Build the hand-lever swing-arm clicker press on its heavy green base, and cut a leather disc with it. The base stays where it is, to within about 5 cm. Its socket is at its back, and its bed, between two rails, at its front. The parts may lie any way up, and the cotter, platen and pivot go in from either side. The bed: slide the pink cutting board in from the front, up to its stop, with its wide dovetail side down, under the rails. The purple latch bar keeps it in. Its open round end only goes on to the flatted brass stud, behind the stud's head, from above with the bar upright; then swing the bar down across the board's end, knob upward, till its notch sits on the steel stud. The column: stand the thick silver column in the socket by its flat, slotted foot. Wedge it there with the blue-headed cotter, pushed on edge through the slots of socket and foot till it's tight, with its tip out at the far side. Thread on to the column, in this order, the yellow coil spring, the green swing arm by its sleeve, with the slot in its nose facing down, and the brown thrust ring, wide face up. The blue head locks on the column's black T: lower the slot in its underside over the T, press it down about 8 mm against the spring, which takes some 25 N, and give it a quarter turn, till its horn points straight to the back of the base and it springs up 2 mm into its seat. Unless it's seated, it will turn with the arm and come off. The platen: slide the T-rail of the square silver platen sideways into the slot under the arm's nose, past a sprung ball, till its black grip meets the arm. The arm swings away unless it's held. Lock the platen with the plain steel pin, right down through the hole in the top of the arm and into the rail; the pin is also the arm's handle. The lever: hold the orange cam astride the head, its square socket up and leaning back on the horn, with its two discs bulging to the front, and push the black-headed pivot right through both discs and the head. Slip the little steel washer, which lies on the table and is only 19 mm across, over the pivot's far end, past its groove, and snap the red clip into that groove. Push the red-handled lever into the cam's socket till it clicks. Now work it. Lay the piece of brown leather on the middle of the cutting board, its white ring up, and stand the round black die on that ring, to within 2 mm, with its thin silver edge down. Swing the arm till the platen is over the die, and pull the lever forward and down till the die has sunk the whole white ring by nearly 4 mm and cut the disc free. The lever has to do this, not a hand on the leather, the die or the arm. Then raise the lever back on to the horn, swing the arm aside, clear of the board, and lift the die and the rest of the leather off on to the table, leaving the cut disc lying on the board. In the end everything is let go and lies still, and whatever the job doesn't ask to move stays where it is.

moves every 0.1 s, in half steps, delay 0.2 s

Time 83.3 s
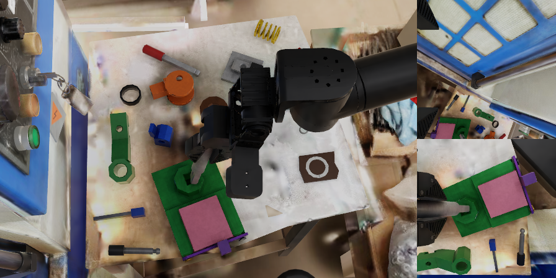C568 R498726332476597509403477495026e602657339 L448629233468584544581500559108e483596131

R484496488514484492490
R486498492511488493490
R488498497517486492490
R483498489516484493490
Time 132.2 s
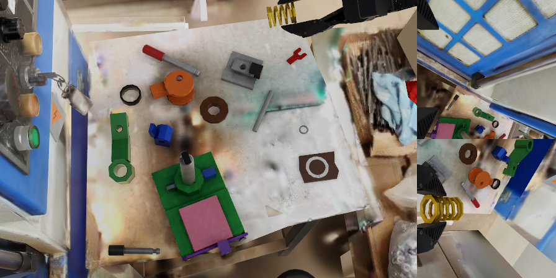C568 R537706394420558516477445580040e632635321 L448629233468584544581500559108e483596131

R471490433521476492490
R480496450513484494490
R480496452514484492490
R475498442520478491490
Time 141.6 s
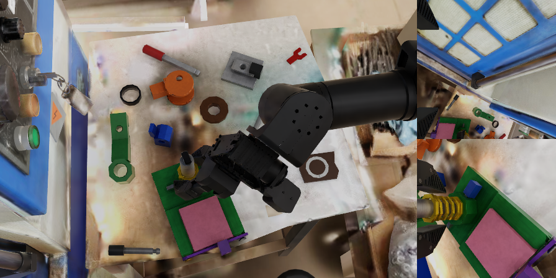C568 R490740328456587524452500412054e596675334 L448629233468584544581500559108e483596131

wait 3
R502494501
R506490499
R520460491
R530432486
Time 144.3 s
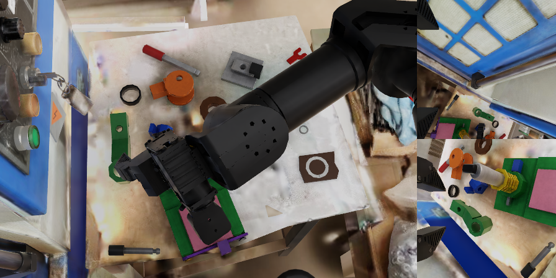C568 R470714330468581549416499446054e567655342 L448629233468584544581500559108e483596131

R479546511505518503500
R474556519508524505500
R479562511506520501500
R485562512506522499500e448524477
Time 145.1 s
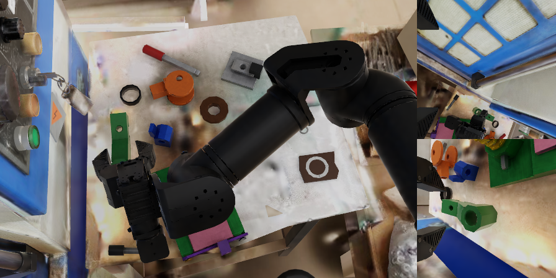C568 R459734338481574565403498474054e549666334 L448629233468584544581500559108e483596131

R494530510503512499500
R494530506503512499500e467500482
R495526504503510499500e469494485
R493514507504506500500
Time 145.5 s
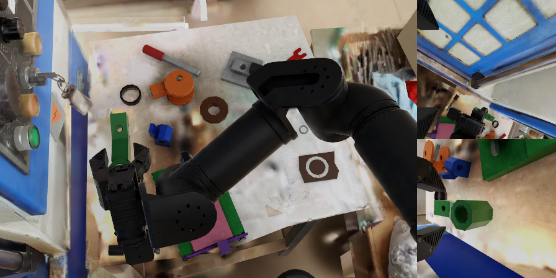C568 R458741339487573567402499482054e544669330 L448629233468584544581500559108e483596131

R496512507503506499500
R495514504
R496514502502504501500
R498516503502506501500e480494490
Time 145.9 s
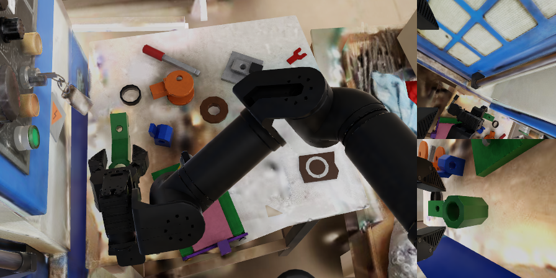C568 R457743340490571569401500486054e539669327 L448629233468584544581500559108e483596131

R499514502501506498500e479492489
R497502505
hold
hold
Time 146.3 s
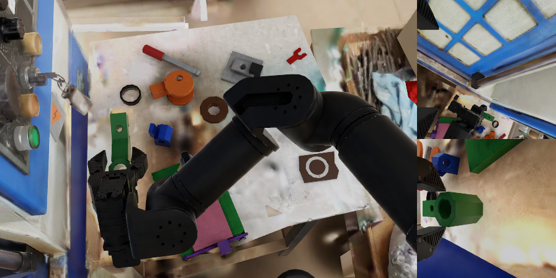C568 R456745340492571570401500489054e537669326 L448629233468584544581500559108e483596131

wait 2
R499512513500500500493
R498522525500500500493
R502524527500502500494
R502520523
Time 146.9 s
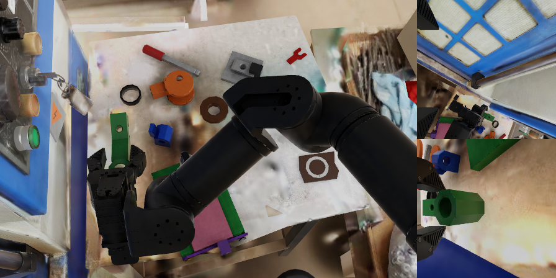C568 R456747343492571570401500488050e537669325 L448629233468584544581500559108e483596131

R501516517
R501514513
R500508507
R500508507e497492501
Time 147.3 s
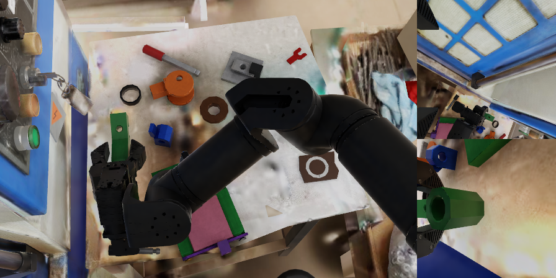C568 R456751347492571570401500489048e537670325 L448629233468584544581500559108e483596131

R499508509e496492500
R498506511
R497506508
R500506504
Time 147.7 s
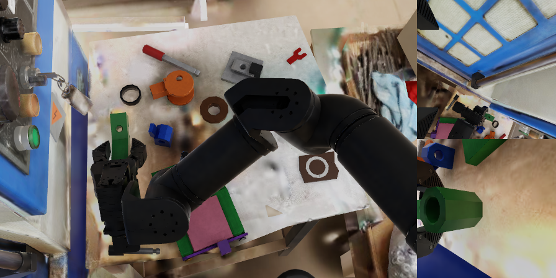C568 R456752348492571570401500490048e537670325 L448629233468584544581500559108e483596131

R501506503
R502504501
R500504500
hold
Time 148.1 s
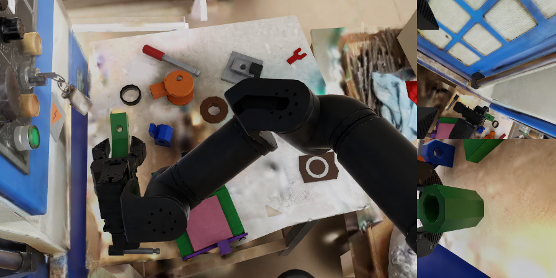C568 R456753349492571570401499490048e537670325 L448629233468584544581500559108e483596131

hold
hold
R501502498500498500460
R501500498500498500460
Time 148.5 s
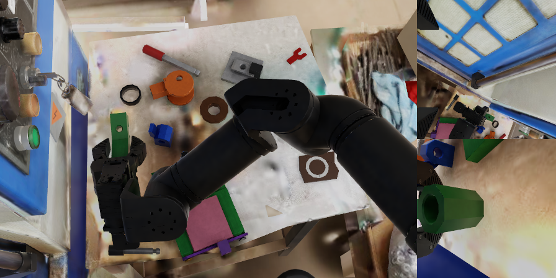C568 R456753349492571570401500490048e537670325 L448629233468584544581500559108e483596131

R500500500500500500463
R500500500500500500468
R500500500500500500468
R500500500500500500468
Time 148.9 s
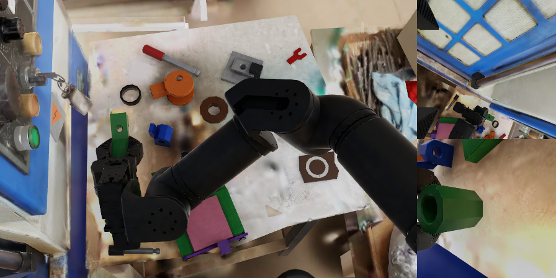C568 R456753349492571570401500489034e537670325 L448629233468584544581500559108e483596131

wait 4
R502468501
R503436499
R511408502490500508490
R524396499482500514490
R539392513485502512490
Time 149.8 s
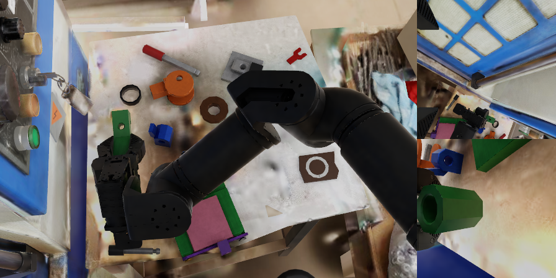C568 R458745348492573568401500489034e541665329 L448629233468584544581500559108e483596131

R542394519490500505490
R546406524489500491490
R549414528490502482490e537422523
R544426513480504490490e540430518
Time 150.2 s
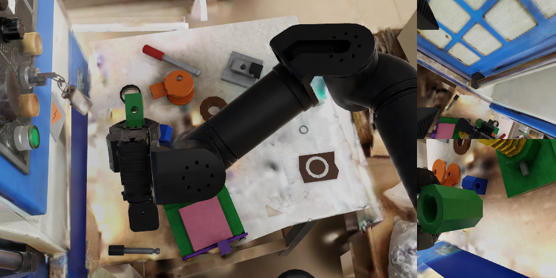C568 R470728351494580560401500489034e554654338 L448629233468584544581500559108e483596131

R544438497473506497490
R542448489472516504490
R537450486474522507490
R534462479489526510490e527472505
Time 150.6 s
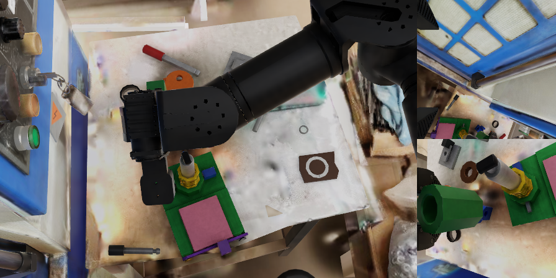C568 R480717350503590544400505495034e562644342 L448629233468584544581500559108e483596131

R528470478501526510490e509468501
R519484481504514505490
R519492488509506501490
R520494491512502500490
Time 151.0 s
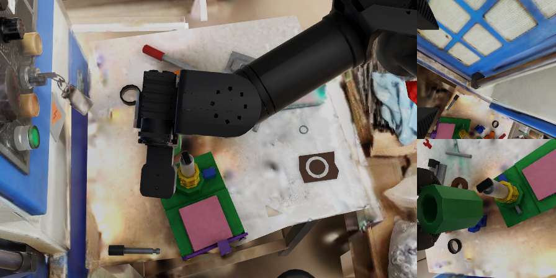C568 R487712346505592539401500512034e567640343 L448629233468584544581500559108e483596131

R515496491507498500490e497464498
R509496489506496499490e492454495
R505490492507496497490
R505494489507494497490
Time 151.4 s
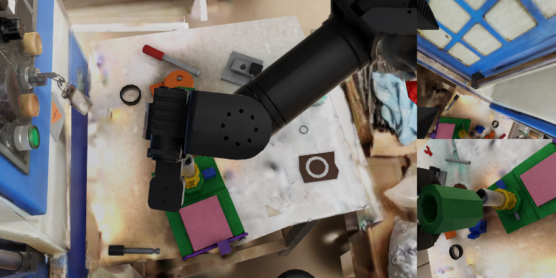C568 R490712344505589544401500512034e566637342 L448629233468584544581500559108e483596131

R506496490504496498490
R504496490504496498490e486464492
R504496498512486503490e496454491
R503490507522474507490
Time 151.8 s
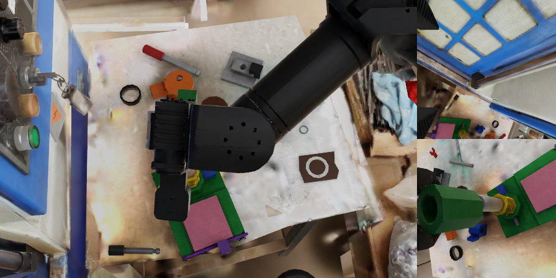C568 R491713342506589546400503509034e565632342 L448629233468584544581500559108e483596131

R508496503512484503490
R506498501
R499494502
R497496501
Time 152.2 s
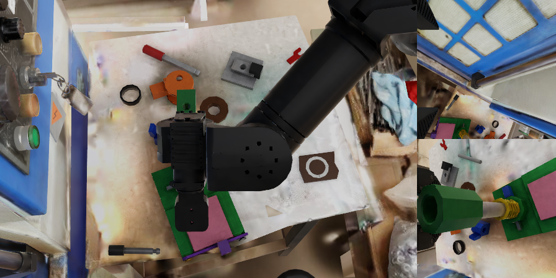C568 R492712342499584554400500498034e566628341 L448629233468584544581500559108e483596131

R497496501
R497496501
R497496501
R497496501
R497496501
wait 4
R499502502502500501490
R500506504
R501516503
R502522501e486494496
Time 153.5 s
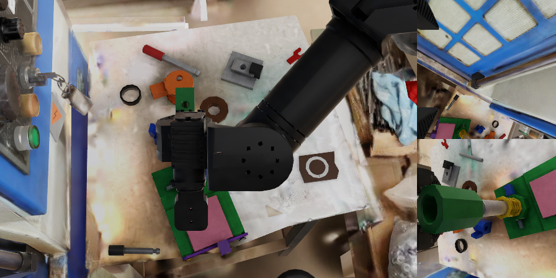C568 R491712343498583555400499498034e565627341 L448629233468584544581500559108e483596131

R503524502e484492495
R505516503
R503516502
R502516501
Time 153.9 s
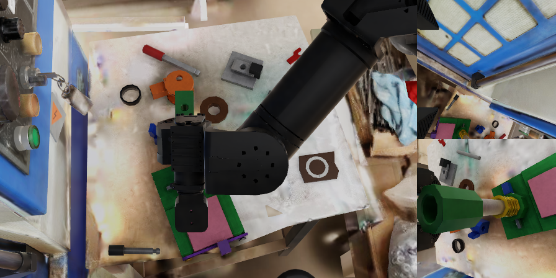C568 R491715343497583555400499498034e564627340 L448629233468584544581500559108e483596131

R503516502
R503516502
R503512502
R502508501e492494497
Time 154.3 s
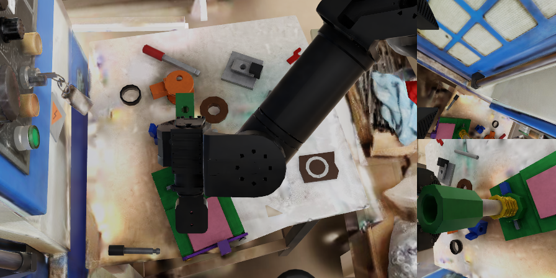C568 R491718343498584555400499498034e563628340 L448629233468584544581500559108e483596131

R502504501e492492497
hold
hold
hold
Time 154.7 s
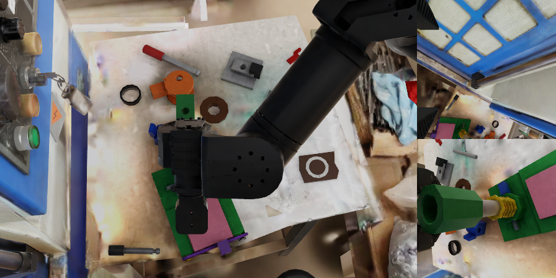C568 R491718343498583555400499498034e562628340 L448629233468584544581500559108e483596131

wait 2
R502520501
R500538500
R503546499
R502540501
R502530501
